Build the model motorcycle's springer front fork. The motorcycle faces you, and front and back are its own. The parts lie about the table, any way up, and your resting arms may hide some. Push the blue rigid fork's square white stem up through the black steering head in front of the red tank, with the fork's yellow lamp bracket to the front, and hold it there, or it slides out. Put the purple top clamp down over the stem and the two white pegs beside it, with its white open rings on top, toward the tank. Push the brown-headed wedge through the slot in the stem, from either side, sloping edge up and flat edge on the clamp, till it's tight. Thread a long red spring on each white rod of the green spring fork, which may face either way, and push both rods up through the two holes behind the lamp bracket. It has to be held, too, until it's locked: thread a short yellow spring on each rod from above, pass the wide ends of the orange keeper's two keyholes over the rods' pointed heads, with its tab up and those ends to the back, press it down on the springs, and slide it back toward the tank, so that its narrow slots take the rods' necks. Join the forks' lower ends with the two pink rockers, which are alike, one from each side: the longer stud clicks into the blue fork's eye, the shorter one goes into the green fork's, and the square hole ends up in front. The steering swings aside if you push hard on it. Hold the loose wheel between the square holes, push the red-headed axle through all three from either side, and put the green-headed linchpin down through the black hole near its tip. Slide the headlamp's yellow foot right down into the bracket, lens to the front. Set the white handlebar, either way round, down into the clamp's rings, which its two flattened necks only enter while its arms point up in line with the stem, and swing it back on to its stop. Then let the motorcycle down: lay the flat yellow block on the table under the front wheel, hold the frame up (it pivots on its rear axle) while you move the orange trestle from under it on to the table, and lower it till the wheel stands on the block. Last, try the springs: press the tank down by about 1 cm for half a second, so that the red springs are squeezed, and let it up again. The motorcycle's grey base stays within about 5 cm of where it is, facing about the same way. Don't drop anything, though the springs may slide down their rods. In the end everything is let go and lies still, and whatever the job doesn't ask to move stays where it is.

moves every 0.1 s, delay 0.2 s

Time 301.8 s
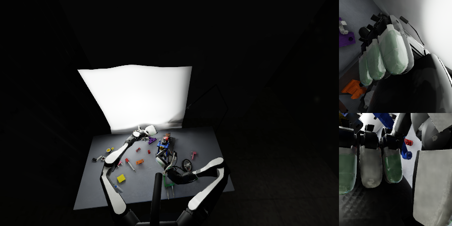C552 R498757360519564574596504472006 L457786406499600500578501562068

R499508496503500499498
R499509496
R499511494
R498514493498499498498
R498515492497499498498
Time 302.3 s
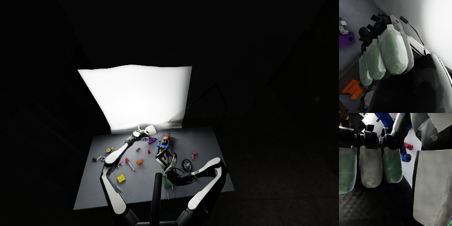C552 R498757360520557580596506472006 L457786406499600500578501562068

R498515493496499499498
R498514494495500499498
R499513494495500499498
R498513494495499499498
R499513495495499499498
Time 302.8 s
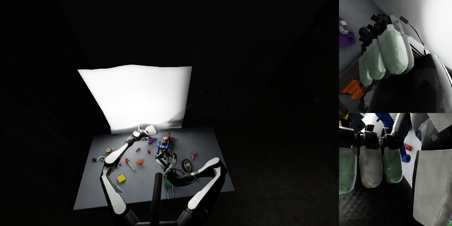C552 R498757359521555581596505472005 L457786406499600500578501562068

R499513495495499499498
R498511495495499499498
R498509496496499500498
R499506498
R500504499
hold
